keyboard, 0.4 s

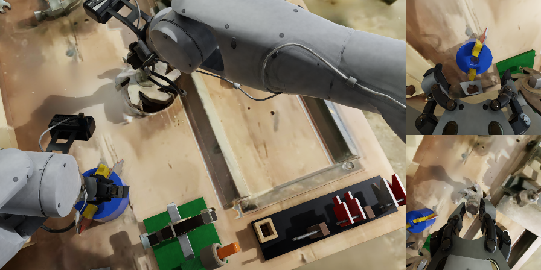R -120 632 383, -46 81 36, 62 0 79, 32. L -205 697 128, 1 99 15, 100 0 -6, 119. Camera 798, 0 95 32, 100 0 0

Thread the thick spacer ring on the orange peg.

R> r29 s1 x5
